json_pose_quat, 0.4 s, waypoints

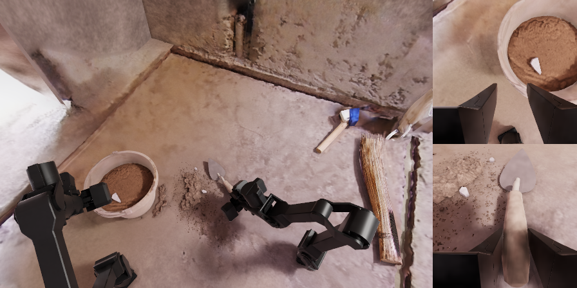R 249 -90 28, 65 44 -62, 56 -83 0, 23. L 169 372 244, 41 14 -90, 31 -95 -1, 32. Camera -140 -3 943, 56 -4 -83, -10 -100 -2
{"right": {"position": [0.249, -0.090, 0.028], "rotation": [0.128, -0.860, -0.267, -0.417], "gripper": 0.023}, "left": {"position": [0.169, 0.372, 0.244], "rotation": [0.040, -0.963, -0.151, -0.219], "gripper": 0.032}}

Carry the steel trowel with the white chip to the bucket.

{"right": {"position": [0.249, -0.090, 0.027], "rotation": [0.126, -0.860, -0.267, -0.416], "gripper": 0.052}, "left": {"gripper": 0.033}}
